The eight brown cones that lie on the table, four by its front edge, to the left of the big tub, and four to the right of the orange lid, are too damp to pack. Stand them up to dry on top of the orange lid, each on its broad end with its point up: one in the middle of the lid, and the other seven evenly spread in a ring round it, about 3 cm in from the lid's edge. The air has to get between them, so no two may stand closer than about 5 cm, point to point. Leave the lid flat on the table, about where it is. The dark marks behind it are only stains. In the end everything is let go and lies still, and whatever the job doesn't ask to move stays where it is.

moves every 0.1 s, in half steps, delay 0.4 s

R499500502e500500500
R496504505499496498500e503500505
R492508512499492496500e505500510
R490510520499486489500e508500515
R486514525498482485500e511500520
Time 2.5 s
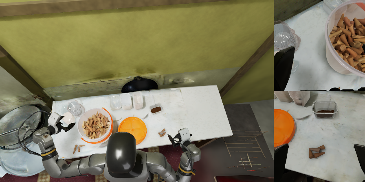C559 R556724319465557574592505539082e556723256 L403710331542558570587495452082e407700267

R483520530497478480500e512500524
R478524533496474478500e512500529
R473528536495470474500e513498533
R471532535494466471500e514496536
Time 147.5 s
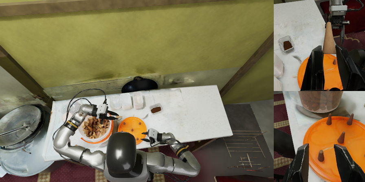C559 R507744317412545516519502598031e569706271 L475700332594534491489504401016e412684294

L508492494504506499500
L506496495
L502498499
hold
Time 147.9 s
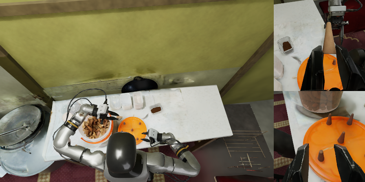C559 R507744317412545516519502598031e569706271 L476700331593535490487505401016e412684294

hold
hold
hold
R485482510505504512500e498510501
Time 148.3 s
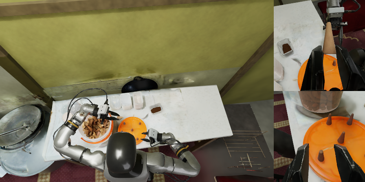C559 R507744317412545516519502598031e569706271 L477699331593535488485507401016e412684294

R444434534513512539500e489534507
R402366555520522575500e477564520
R387310552518524601500e465580533
R403290532507516609500e454580543
R433310509499506596500e453566545
R464368496495500567500e465542533
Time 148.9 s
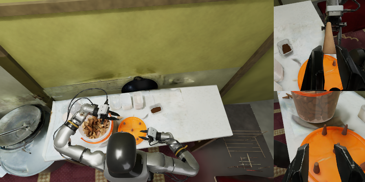C559 R501737321408532523524499597031e567710272 L477699331593534488485507401016e413684295

R483440493495498532500e483518516
R493480494499498512500
R495492494
R497492495
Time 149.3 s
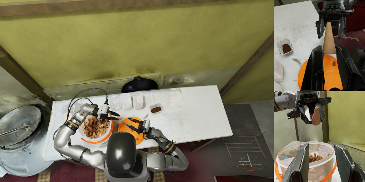C559 R486703328410473533532510594031e560723278 L477699331593534488485507401016e413684295

R497494495
R497494495
R497494497
R497496497
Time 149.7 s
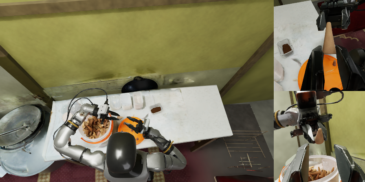C559 R485698327412466534531515594031e558724280 L477699331593534488485507401016e413684295

hold
hold
hold
hold
R495498503
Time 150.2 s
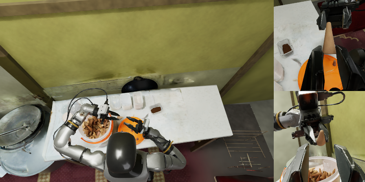C559 R484697327412465533530514594031e558725280 L477699331593534488485507401016e413684295

R488496507498500499500
R485498508
R485502508
R488502507
R491504508498500499500
R491504508498500499495
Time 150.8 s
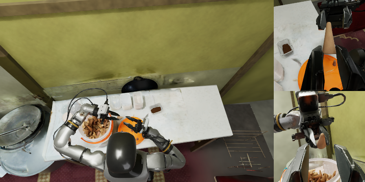C559 R483696327413464533530514594031e557725281 L477699331593534488485507401016e413684295

R491502508498500499495
R490502505499500498495
R492502506
R492502506
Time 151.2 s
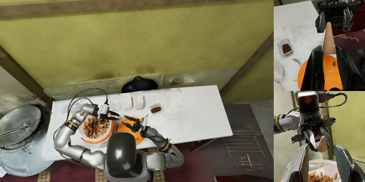C559 R481696328413464533529515595030e556726284 L477699331593534488485507401016e413684295

R492502506
R492502506
R491502508
R491502508
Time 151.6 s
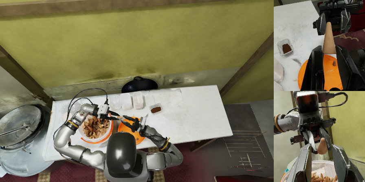C559 R480695329413464532529515595025e555726285 L477699331593534488485507401016e413684295

R492502506
R492502506
R492502506
R494502507
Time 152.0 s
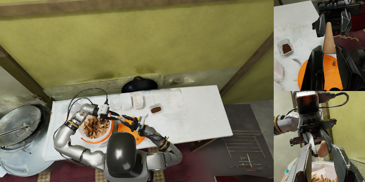C559 R478695329413464532528516595025e554727287 L477699331593534488485507401016e413684295

R496504505499502498495
R499504504499502498495
R499504504501500498495
R499502502501500498495
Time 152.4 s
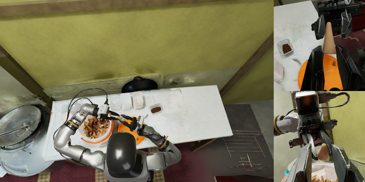C559 R477694330413464532528516595025e553727288 L477699331593534488485507401016e413684295

R499502502501500498495
R499502502500500500495
R499500502500500500495
R499500502500500500495
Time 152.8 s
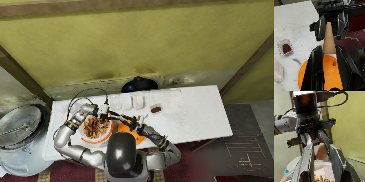C559 R477694330413465533529516594018e553727289 L477699331593534488485507401016e413684295

R500500500500500500495
R500500500500502500495
R500500500500500500495
R500500500500500500495
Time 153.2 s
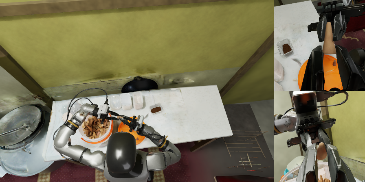C559 R477695330412465533529516594011e553727289 L477699331593534488485507401016e413684295

R500500500500500500508
hold
hold
hold
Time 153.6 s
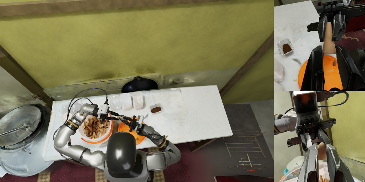C559 R477695330412465533529516594010e553727289 L477699331593534488485507401016e413684295

L501500498500500500516
L501500498500500500516
L501500498500500500509
hold
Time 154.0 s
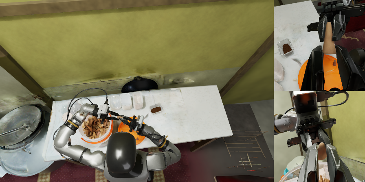C559 R477695330412465533529516594010e553727289 L477699331593534488485507401016e413684295

hold
hold
L487498502
L478496504
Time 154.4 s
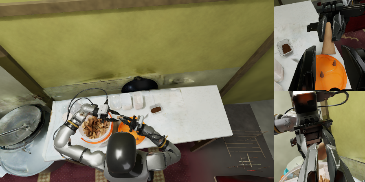C559 R477695330412465533529516594010e553727289 L477699331593534488485507401030e413684294

L473496507
L477500508
L479502506
L479502506
L479502506
L479502506
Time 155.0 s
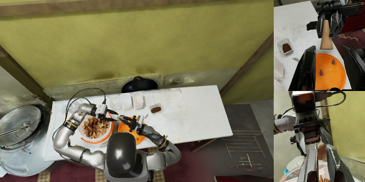C559 R477695330412465533529516594010e553727289 L474698331593534488484507401030e412684294

L486504504
L491506503
L495506503
L495506503
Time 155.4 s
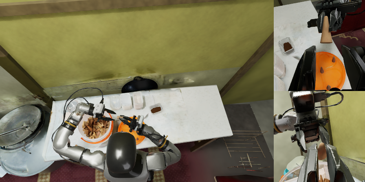C559 R477695330412465533529516594010e553727289 L471698331593534488484508402030e412684293

L495506503
L495506503
L497504503
hold
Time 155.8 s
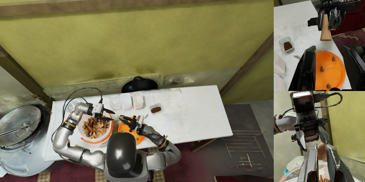C559 R477695330412465533529516594010e553727289 L470698331593534488484508402030e412684293

hold
hold
hold
R503528509493506489500e507496492
R520602531476522460500e526486470
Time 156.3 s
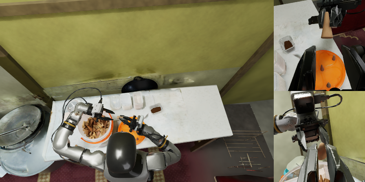C559 R477695330412465533529516594010e553727289 L469698332593534488485507401030e412684293

R557698546456542424500e546472445
R606762536444554394500e555454429
R651768503443554383500e551442432
R666722474453542392500e541442445
R631640468468526424500e525456466
R568560483486512463500e511480484
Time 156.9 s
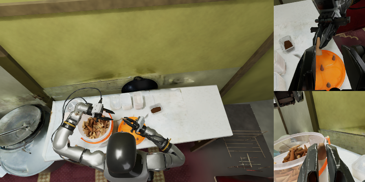C559 R483719336414501551550521584010e558724282 L469698332593534489485507401030e412684293

R525516495498504487500
R506502500
hold
hold
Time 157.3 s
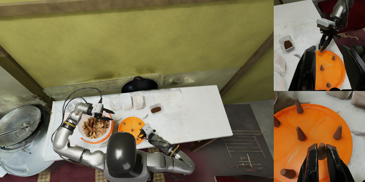C559 R507754332444557560575505566010e565715273 L469698332593534489485507401030e412684293

hold
R497508503
R489518507
R484528512
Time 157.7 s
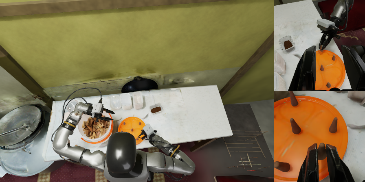C559 R509756332448561560576502565010e565714273 L469698332593534488485507401030e412684293

R489526509
R498526499
R505526491
R505522491
R502518492
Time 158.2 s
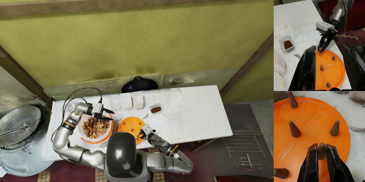C559 R507758334448560560576501565010e564717274 L469698332593534488485507401030e412684293

R502514494
R502514494
R500510494
R500508494
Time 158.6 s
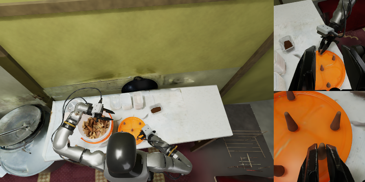C559 R508762333449561560577500564010e563719273 L469698332593534488485507401030e412684293

R497506495
R499504496
R497504497498500501522
R499504498498500501522
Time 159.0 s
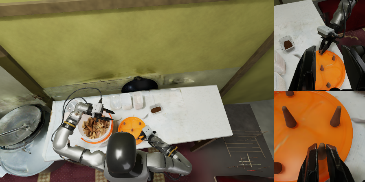C559 R509763333449561561577500564010e563719273 L469698332593534488485507401030e412684293

R499504498498500501512
hold
hold
hold
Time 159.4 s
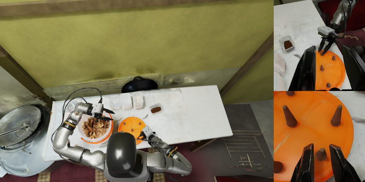C559 R509764332449561560577500564025e563719272 L469698332593534488485507401030e412684293

hold
R500480500
R500460500
R507432492
R513420483
R518412476
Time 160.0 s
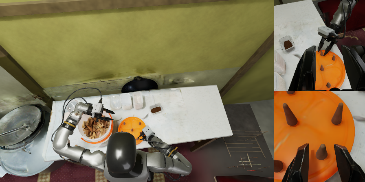C559 R509764332449562560576501564031e563718272 L469698332593534488485507401030e412684293

R514408479
R507434490
R497460503507500504500
R498484508
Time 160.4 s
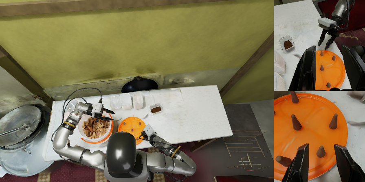C559 R510756330449562559576502564031e566713272 L469698332593534488485507401030e412684293

R501496502
R503496503
R503498503
hold
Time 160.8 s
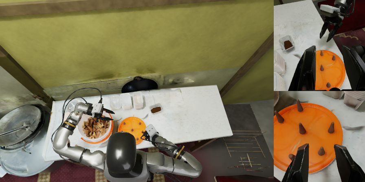C559 R512744327448561559576502565031e569702269 L469698332593534488485507401030e412684293

hold
hold
L493502508498492501500e499500498
L475508534493472502500e497500491
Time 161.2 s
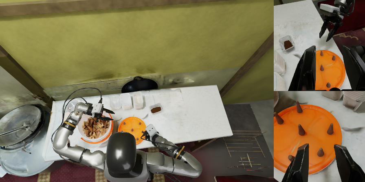C559 R512744328448561560577502564031e569702269 L469698332593534488485507401030e412684293

L442516568486442504500e492502479
L398528597479414506500e489502467
L349542608472390509500e489500459
L298552599467372511500e489498451
L250570564460358515500e491496445
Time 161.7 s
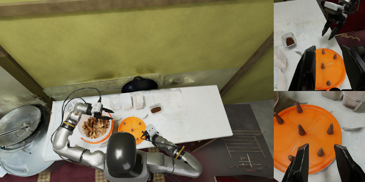C559 R512744328448561560577502564031e569702269 L467699335594535497495504400030e411684291

L217580510455352518500e496494444
L203580445450352521500e498492443
L216574382448358520500e503490447
L249560334446370520500e507486450
